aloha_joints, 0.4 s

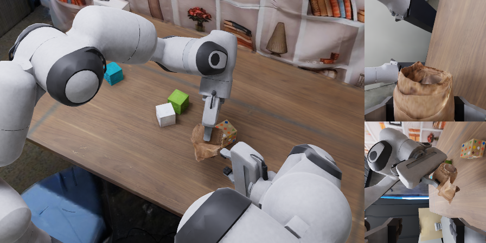R joints 33 -17 -49 -163 83 114 -18, 367 -160 247, 33 92 -20, -3 -21 -98, 59. L joints -11 37 -15 -92 -19 93 -81, 475 -64 170, -69 -19 -70, 67 21 -71, 59. Camera -160 -302 1110, 54 27 -79, 46 -89 0
[-0.198, 0.653, -0.267, -1.611, -0.339, 1.618, -1.412, 0.75, 0.580, -0.289, -0.855, -2.847, 1.441, 1.981, -0.313, 0.75]

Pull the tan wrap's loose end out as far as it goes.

[-0.092, 0.501, -0.238, -1.825, -0.536, 1.704, -1.460, 0.67, 0.707, -0.085, -0.872, -2.810, 1.697, 1.775, -0.435, 0.78]
